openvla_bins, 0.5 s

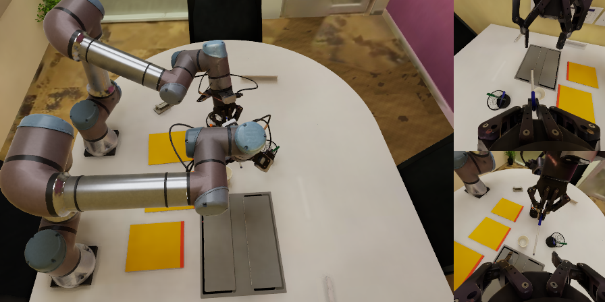R 34 17 992, -7 16 98, 88 -46 14, 88. L 7 -79 1102, 16 84 52, -93 30 -21, 10. Camera 1142, 0 -56 -83

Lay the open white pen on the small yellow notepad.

127 117 152 126 123 143 255 128 128 128 128 128 128 0
